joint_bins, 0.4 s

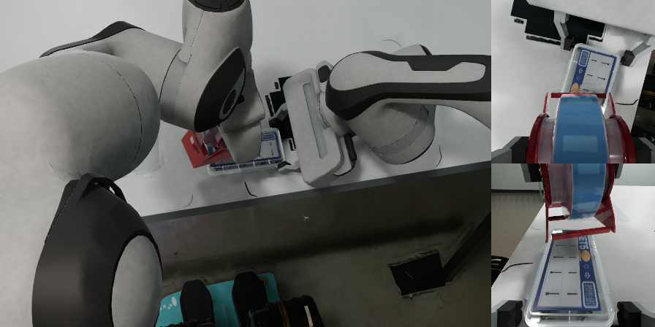R joints -38 70 49 -101 10 150 -64, 633 -83 18, 3 77 -63, 100 -3 0, 77. L joints -4 43 -19 -96 20 136 89, 638 14 103, 1 1 -100, -97 -24 -2, 64. Camera 122 71 905, 48 -9 -87, -18 -98 0

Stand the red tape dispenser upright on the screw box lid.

128 128 128 128 128 128 128 255 123 138 124 138 134 126 148 194
